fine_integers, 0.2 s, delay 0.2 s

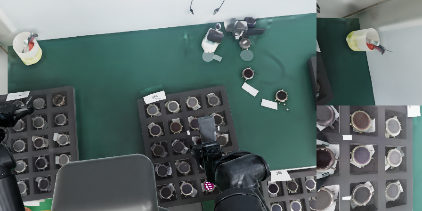R 254 -245 28, 44 2 -90, 5 -100 1, 42. L 455 330 135, 78 -22 -59, -26 -97 1, 107. Camera 68 -80 1245, 27 -3 -96, -10 -99 0
25373,-24549,2757,-30566,-842,-7047,4192,45473,32981,13492,26682,-3500,13590,10660

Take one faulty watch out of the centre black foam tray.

26393,-24442,2456,-30535,-847,-7028,4310,45473,32981,13492,26682,-3500,13590,10660
